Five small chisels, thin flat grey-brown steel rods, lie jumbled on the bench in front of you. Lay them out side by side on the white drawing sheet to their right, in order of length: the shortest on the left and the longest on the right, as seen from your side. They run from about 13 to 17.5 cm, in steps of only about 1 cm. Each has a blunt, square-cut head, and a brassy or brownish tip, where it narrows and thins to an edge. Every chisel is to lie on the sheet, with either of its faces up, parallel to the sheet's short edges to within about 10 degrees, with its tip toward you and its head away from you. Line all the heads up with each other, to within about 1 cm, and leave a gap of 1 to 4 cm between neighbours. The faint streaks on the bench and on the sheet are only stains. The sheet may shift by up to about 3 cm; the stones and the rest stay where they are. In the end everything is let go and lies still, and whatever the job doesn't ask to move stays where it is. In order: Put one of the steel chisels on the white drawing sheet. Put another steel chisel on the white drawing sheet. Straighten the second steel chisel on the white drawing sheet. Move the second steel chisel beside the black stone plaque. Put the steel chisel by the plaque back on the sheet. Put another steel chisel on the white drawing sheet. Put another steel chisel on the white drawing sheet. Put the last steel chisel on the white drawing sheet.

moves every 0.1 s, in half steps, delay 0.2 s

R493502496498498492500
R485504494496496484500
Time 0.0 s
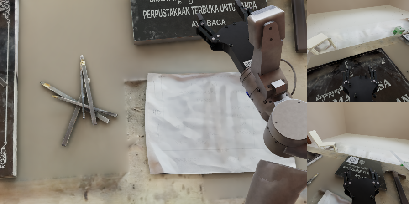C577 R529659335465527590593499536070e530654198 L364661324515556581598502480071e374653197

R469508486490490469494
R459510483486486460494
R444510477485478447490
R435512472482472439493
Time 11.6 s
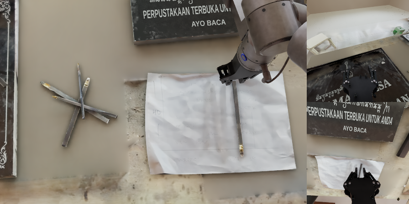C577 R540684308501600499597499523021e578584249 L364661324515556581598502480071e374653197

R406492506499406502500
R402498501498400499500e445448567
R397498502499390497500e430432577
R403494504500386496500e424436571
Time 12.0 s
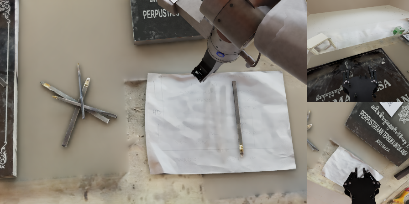C577 R524681310499600500570501571021e573582256 L364661324515556581598502480071e374653197

R414494505500398496500
R415496506499406497500
R417496507501406498500e438492543
R416498509501406498500e447508536
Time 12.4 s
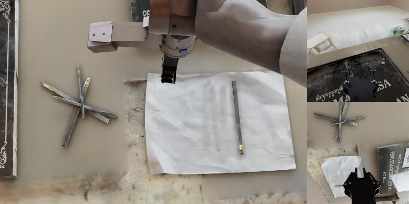C577 R504681311499600499501501600021e559572269 L364661324515556581598502480071e374653197

R409502505499406502500
R407502504499406502500
R411500506500406500500
R411500506501406498500e432520530
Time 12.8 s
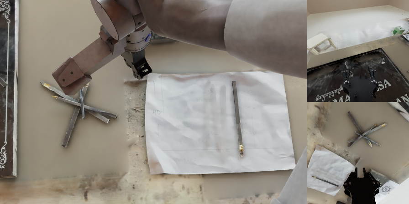C577 R487681312500600500437500577021e547571277 L364661324515556581598502480071e374653197

R413502507501410498500e434528526
R410508503499412502500
R425514502499426502500
R438518503500440500500
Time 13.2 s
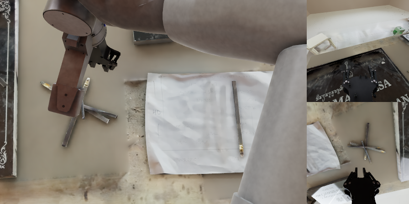C577 R470681313501600500402501520021e533574283 L364661324515556581598502480071e374653197

R460524502500460500500
R472526500500476500500
R488516500498490499500
R495506497e502516501
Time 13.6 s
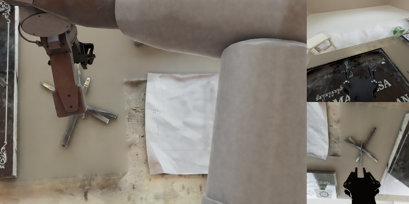C577 R459684314500600500402500482021e522577285 L364661324515556581598502480071e374653197

Re507512500
hold
hold
hold
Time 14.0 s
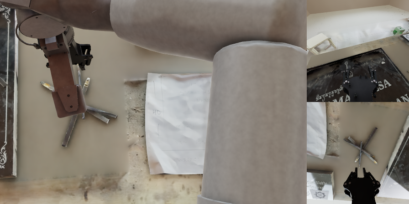C577 R458686314501600500402501479021e520580285 L364661324515556581598502480071e374653197

R502510501493502500500
R503522499485502498500
R500530500483504497500
R500532500486504496500
R503530499494502499500
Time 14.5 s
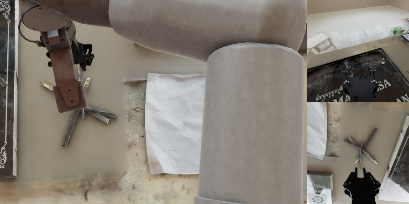C577 R458688314501600493402500480021e519582286 L364661324515556581598502480071e374653197

R501526498
R499518497498500499490e503524499
R500512500499500497490e503524499
R497508498500500500489
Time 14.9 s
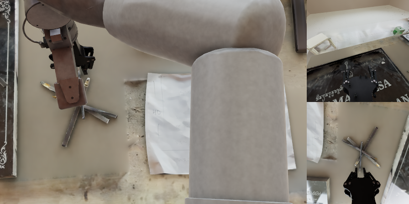C577 R458693314502599489402500481020e516587286 L364661324515556581598502480071e374653197

R499506497500500500494
R500504500499502502490
R500502500499502502494
hold
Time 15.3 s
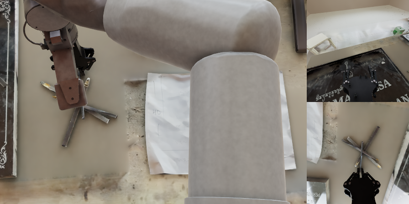C577 R458695314503599489402501481005e516589286 L364661324515556581598502480071e374653197

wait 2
R498490499
R498478499
R499456502508500502496
R499440506515500502496
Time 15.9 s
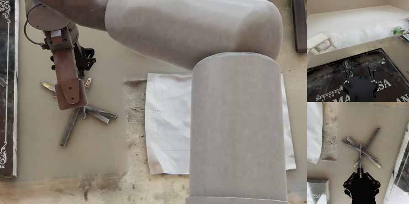C577 R458694313503599488402500481004e517589286 L364661324515556581598502480071e374653197

R500442504517498503496
R498450503517498503496
R499472502511498502496
R499486502
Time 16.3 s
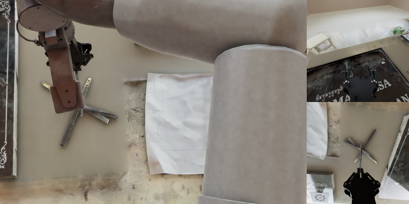C577 R458685313501600497402500482004e522582285 L364661324515556581598502480071e374653197

R501496503
R501496503
R501498503
R501498503
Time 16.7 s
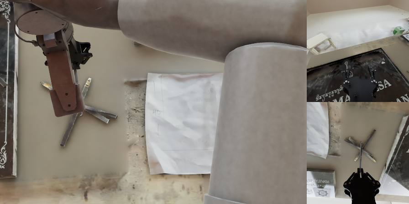C577 R458682313501600500402501481004e524580285 L364661324515556581598502480071e374653197

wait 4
R510494494500516500496
R519490490500532500496
R533492482499550502496
R542494476499562502496
R553496468498576499496
R558496464498586499496
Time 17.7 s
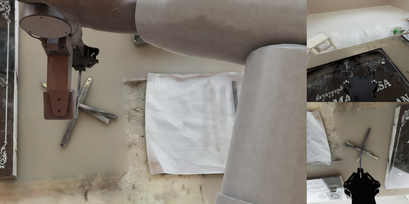C577 R463681312500600500400500509004e530579284 L364661324515556581598502480071e374653197

R562498462499590502496
R564498461499592502496
R565500459499594502496
R564502458499594502496
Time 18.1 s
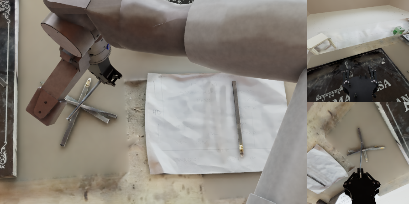C577 R475680306501600500426500567004e544579279 L364661324515556581598502480071e374653197

R562502457497594501496
R562502457497596501496
R562502457499596502496
R561504455498596503496
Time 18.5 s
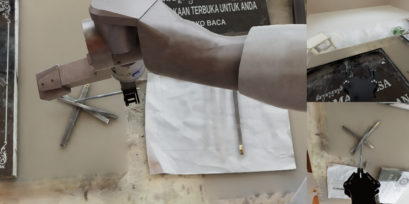C577 R489680299501600501487499599004e558584272 L364661324515556581598502480071e374653197

R577500459498606499496e553468450
R599498453499628495496e562470434
R617502443495646493496e571474418
R633506434492664491496e577480404
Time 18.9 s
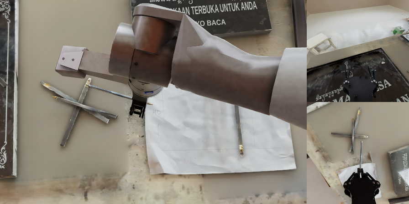C577 R494680294496600501532501595004e566585265 L364661324515556581598502480071e374653197

R647516426489670487496e578492395
R654526418486670485496e573506390
R640546419481644484496e558516409
R605558427482602487496e536522438
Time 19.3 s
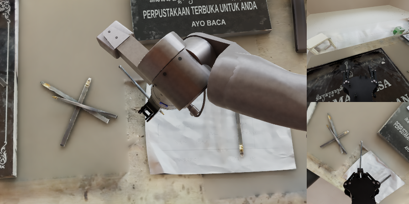C577 R504681291492600506580503559004e574583256 L364661324515556581598502480071e374653197

R544554461491540495496
R506542490498508499496
R501526494
R500512496
